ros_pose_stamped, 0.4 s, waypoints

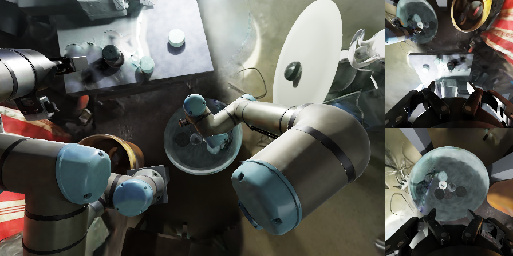R 286 46 404, 0 0 -100, -37 93 0, 87. L 368 360 902, 49 3 -87, -5 100 0, 87. Camera 132 69 1369, 12 -1 -99, -8 -100 0
right_pose: {position: {x: 0.2864, y: 0.0459, z: 0.4043}, orientation: {x: 0.186, y: -0.982, z: 0.000, w: 0.000}}
right_gripper: {position: 0.0873}
left_pose: {position: {x: 0.3681, y: 0.3596, z: 0.9016}, orientation: {x: -0.026, y: 0.967, z: 0.009, w: 0.253}}
left_gripper: {position: 0.0874}

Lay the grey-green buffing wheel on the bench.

right_pose: {position: {x: 0.2869, y: 0.0135, z: 0.2440}, orientation: {x: 0.242, y: -0.970, z: -0.009, w: 0.023}}
right_gripper: {position: 0.0876}
left_gripper: {position: 0.0875}
